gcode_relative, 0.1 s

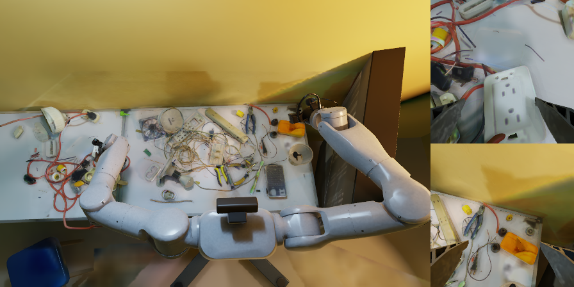R 459 -300 325, 55 15 -82, 25 -97 -1, 82. L 396 631 67, 14 62 -77, 91 -39 -15, 81. Camera 7 51 1341, 31 0 -95, -3 -100 -2

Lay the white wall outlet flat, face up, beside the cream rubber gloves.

T2 G91 G1 X1.4 Y0.2 Z-0.8 A-0.4 B0.2 C0.5 S82.3
